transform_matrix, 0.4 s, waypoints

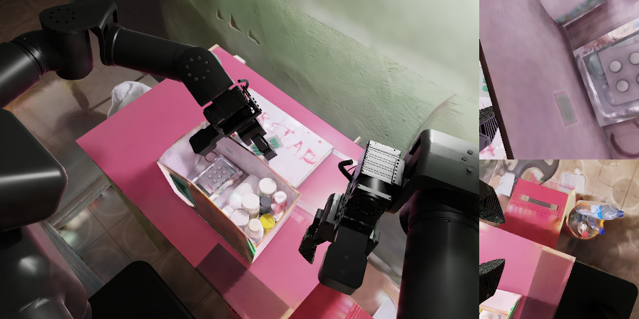R 372 -315 217, -18 -8 -98, -38 93 -1, 44. L 564 2 43, 39 -13 -91, 31 95 0, 56. Camera 150 -336 876, 34 37 -86, 72 -70 -1
right matrix: -0.909 -0.376 -0.177 0.372 -0.368 0.927 -0.079 -0.315 0.194 -0.006 -0.981 0.217; gripper: 0.044
left matrix: -0.866 0.313 0.390 0.564 0.285 0.950 -0.128 0.002 -0.410 0.001 -0.912 0.043; gripper: 0.056

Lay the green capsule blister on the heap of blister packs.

right matrix: -0.909 -0.377 -0.176 0.372 -0.368 0.926 -0.080 -0.315 0.193 -0.008 -0.981 0.217; gripper: 0.045
left matrix: -0.867 0.312 0.388 0.564 0.285 0.950 -0.127 0.002 -0.408 0.001 -0.913 0.043; gripper: 0.050
